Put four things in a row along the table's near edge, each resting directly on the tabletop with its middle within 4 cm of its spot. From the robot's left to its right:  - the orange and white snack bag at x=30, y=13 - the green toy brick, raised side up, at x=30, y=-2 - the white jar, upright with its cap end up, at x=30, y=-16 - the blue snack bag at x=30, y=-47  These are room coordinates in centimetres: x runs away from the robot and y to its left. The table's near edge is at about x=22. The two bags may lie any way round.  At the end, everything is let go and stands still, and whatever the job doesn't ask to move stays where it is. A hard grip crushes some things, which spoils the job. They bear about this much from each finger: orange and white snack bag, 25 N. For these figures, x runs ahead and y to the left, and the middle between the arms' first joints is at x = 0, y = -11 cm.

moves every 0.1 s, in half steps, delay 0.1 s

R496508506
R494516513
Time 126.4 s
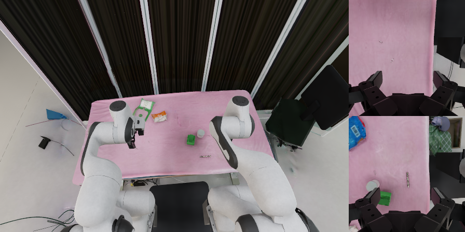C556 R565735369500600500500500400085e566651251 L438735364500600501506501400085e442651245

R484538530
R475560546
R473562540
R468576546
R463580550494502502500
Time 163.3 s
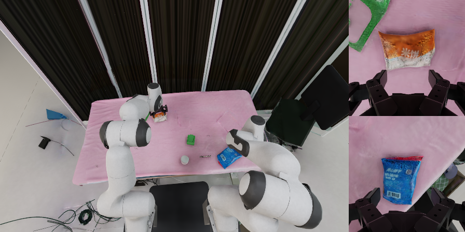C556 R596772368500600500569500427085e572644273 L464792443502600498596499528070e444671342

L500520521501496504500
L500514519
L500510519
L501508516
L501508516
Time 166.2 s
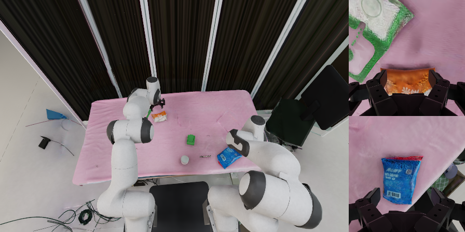C556 R596772368500600500568500427085e572644273 L457796466499600501595501532070e444688354

L487540544
L496548520
L501544502497504497500
L504538492
L504528494
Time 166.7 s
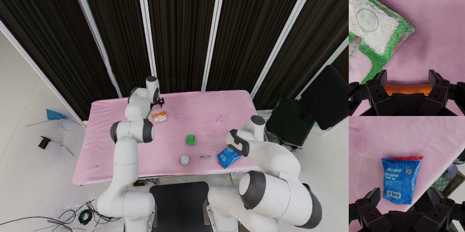C556 R596772368500600500569500427085e572644273 L456802468499600499595501532070e444696357

L506522492
L507520489
L508518485
L510514480
L509508476
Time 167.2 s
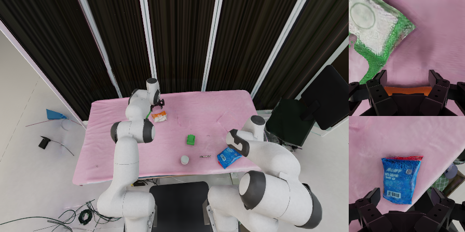C556 R596772368500600500569500427085e572644273 L456805467499600500595501532070e444696357

L515504468499508498500
L519500460499512498500
L523494448499518498500
L527490439497524499500
L527488426497526499500
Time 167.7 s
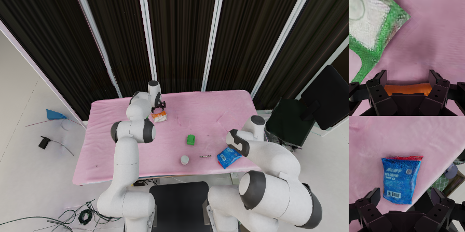C556 R596772368500600500569500427085e572644273 L460807463499600500597501526070e445692356

L528488417497526499500
L525488408497522499500
L523490400497520499500
L519488395497520499500
L516488392497518499500
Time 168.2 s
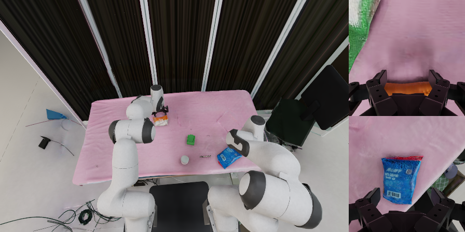C556 R596772368500600500569500427085e572644273 L465807451500600500599500515070e446683351

L513488391500518500500
L511488391500520500500
L509488392500522500500
L509488392497524499500
L508486394497528499500
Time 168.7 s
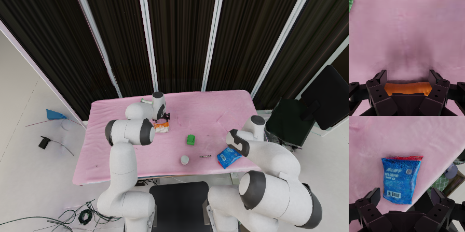C556 R596772368500600500569500427085e572644273 L468808435499600500600501505070e447674345

L507486397499530498500
L505486398500534500500
L503488398500536500500
L501488397500538500500
L499486398499540498500
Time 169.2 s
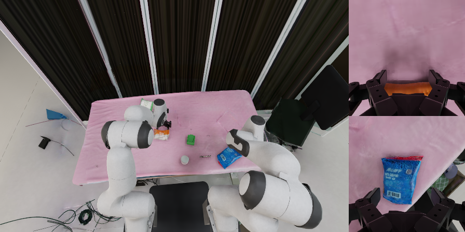C556 R596772368500600500569500427085e572644273 L471808420499600500599501485070e446667338

L494486397499542498500
L489486399499544498500
L483486400500544500500
L479486402500544500500
L473486402500540500500
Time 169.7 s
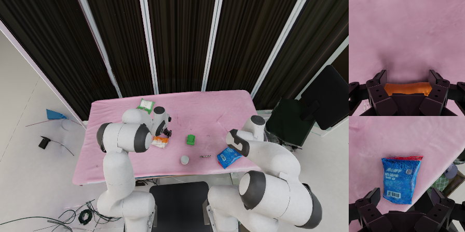C556 R596772368500600500569500427085e572644273 L471808404499600499592500460070e445661331

L469486403501538497500
L461486405501534497500
L456486409502532499500
L452486410500530500500
L451486413500528500500
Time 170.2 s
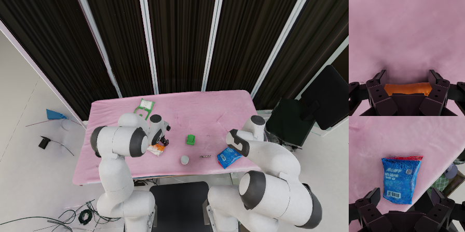C556 R596772368500600500569500427085e572644273 L466808391500600499583500445070e443656325

L450486415500524500500
L447486418502520499500
L443486420503518501500
L441486422503516501500
L456484441503512501500
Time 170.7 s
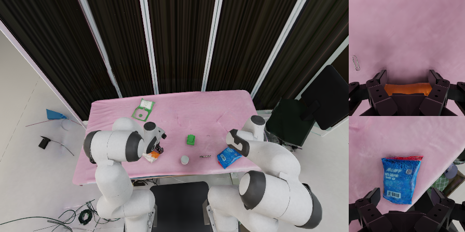C556 R596772368500600500569500427085e572644273 L457808377500600499576499435070e441652318

L458484446503510501500
L462486453503508501500
L464486455502508499500
L466488458502508499500
L468488464502506499500
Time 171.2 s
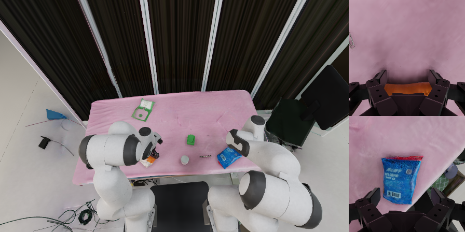C556 R596772368500600500569500427085e572644273 L452808371500600499573500432070e440650314

L473488469
L476488472
L482488476
L482490476500502500500
L482492476
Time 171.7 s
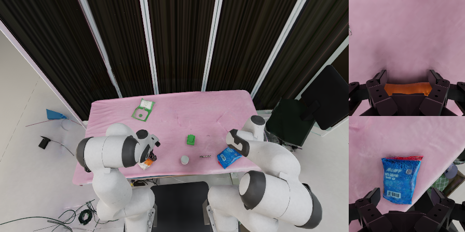C556 R596772368500600500569500427085e572644273 L449808368500600499572500431070e439649312

L482492476
L484492482
L485490486
L488490489
L488488489
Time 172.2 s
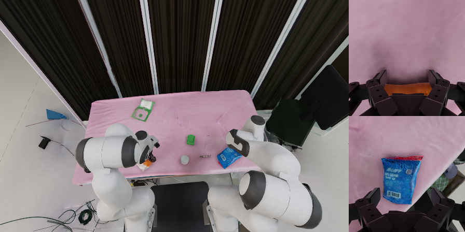C556 R596772368500600500569500427085e572644273 L448808366500600499572499431070e439649311

L488488489
L488488489
L491490490
L494492494
L499496496
hold
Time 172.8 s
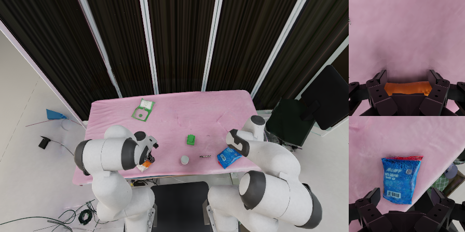C556 R596772368500600500569500427085e572644273 L446806365500600500572500431070e439648309

hold
L503502503
L503504503
L501504504
L501504502
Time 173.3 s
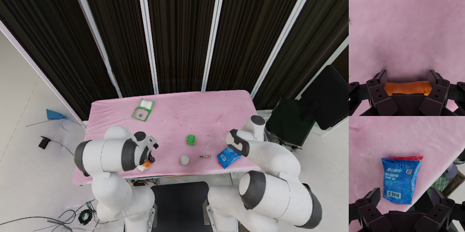C556 R596772368500600500569500427085e572644273 L447806365500600500572500431070e440647307

L501504502
L501504502
L501504502
L501504502
L507496508
L511490513
L514462517
L514438519
L505404509499504503515
L493376498499504504515
L469362474501502504513
